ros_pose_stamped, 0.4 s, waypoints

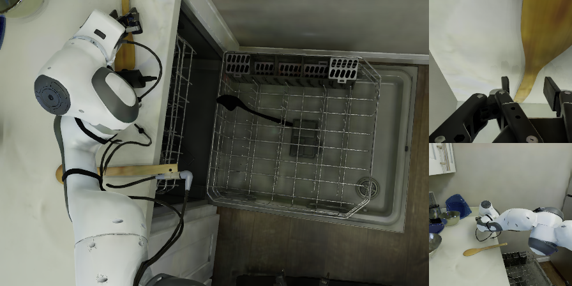R 820 440 30, 70 1 -72, -3 100 -1, 44. Camera 455 0 856, 8 25 -96, 3 -97 -25
pose: {position: {x: 0.8203, y: 0.4398, z: 0.0299}, orientation: {x: -0.015, y: 0.926, z: 0.000, w: 0.376}}
gripper: {position: 0.0442}

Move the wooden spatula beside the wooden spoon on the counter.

pose: {position: {x: 0.8264, y: 0.4485, z: 0.0129}, orientation: {x: -0.020, y: 0.925, z: 0.011, w: 0.379}}
gripper: {position: 0.0044}
